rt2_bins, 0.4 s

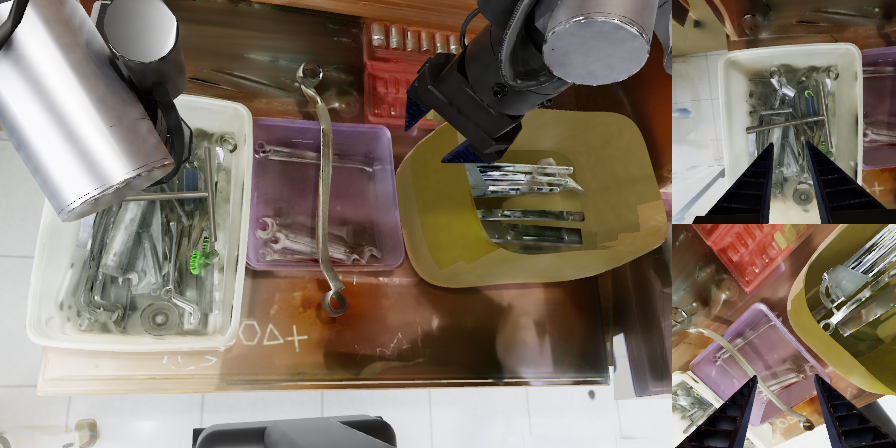R 399 -56 186, 9 1 -100, -62 -78 -6, 58. L 365 277 183, 33 -2 -94, -5 -100 0, 34. Camera 145 202 717, 26 -24 -94, -4 -97 24

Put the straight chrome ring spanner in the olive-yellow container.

0 117 183 92 126 139 207 109 128 128 128 128 128 128 170
